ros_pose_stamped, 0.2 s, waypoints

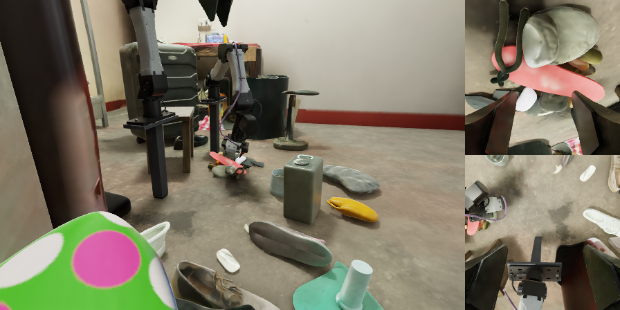R 270 -317 609, 47 1 -88, 1 -100 -1, 87. L 206 2 107, -23 0 -97, -95 -21 23, 62. Camera 545 -1024 490, -30 89 -34, 95 32 0
right_pose: {position: {x: 0.2698, y: -0.3172, z: 0.6089}, orientation: {x: -0.970, y: -0.005, z: -0.241, w: 0.005}}
right_gripper: {position: 0.0870}
left_pose: {position: {x: 0.2060, y: 0.0024, z: 0.1066}, orientation: {x: 0.772, y: -0.625, z: -0.090, w: 0.075}}
left_gripper: {position: 0.0621}

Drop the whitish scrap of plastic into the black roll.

left_pose: {position: {x: 0.2055, y: -0.0083, z: 0.0785}, orientation: {x: 0.775, y: -0.623, z: -0.068, w: 0.078}}
left_gripper: {position: 0.0618}
